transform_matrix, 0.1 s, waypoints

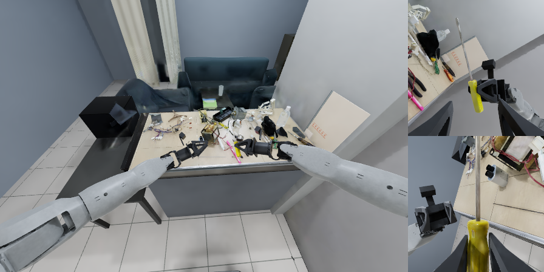R 616 -132 181, 47 81 -34, 28 -50 -82, 22. L 628 29 190, 35 -91 20, -50 0 87, 49. Base. Head -3 45. Camera 162 56 704, 71 -3 -70, -4 -100 0
right matrix: 0.837 0.279 0.470 0.616 -0.289 -0.504 0.814 -0.132 0.464 -0.817 -0.341 0.181; gripper: 0.022
left matrix: 0.791 -0.498 0.355 0.628 0.407 -0.004 -0.913 0.029 0.456 0.867 0.200 0.190; gripper: 0.049
base: 0.000 0.000 0.000
head: -0.046 0.777

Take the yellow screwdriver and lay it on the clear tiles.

right matrix: 0.823 0.316 0.472 0.633 -0.321 -0.426 0.846 -0.116 0.469 -0.848 -0.249 0.190; gripper: 0.000
left matrix: 0.788 -0.502 0.357 0.627 0.408 -0.009 -0.913 0.029 0.461 0.865 0.198 0.189; gripper: 0.050
base: 0.000 0.000 0.001
head: -0.045 0.767
